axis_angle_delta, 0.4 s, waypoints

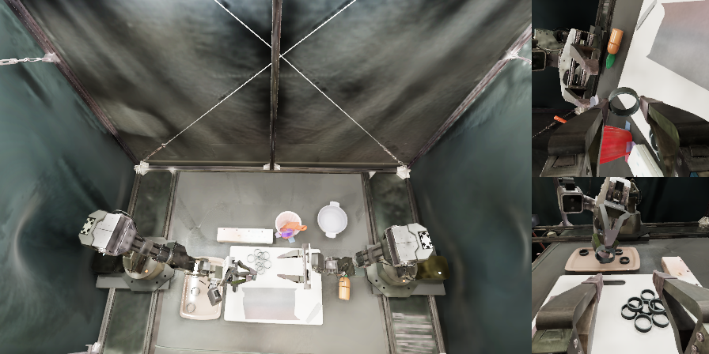R -21 -34 141, -1 100 -1, 100 1 0, 52. L -52 62 128, -11 -94 -31, -31 33 -89, 31. Camera -219 15 1234, 45 1 -89, 2 -100 0

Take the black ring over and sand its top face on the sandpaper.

right position: 0.0 0.0 0.1; rotation: -0.68 -0.15 0.71 0.3; gripper: 5.2
left position: 1.9 -3.4 1.2; rotation: -0.71 -0.70 0.09 16.6; gripper: 2.1
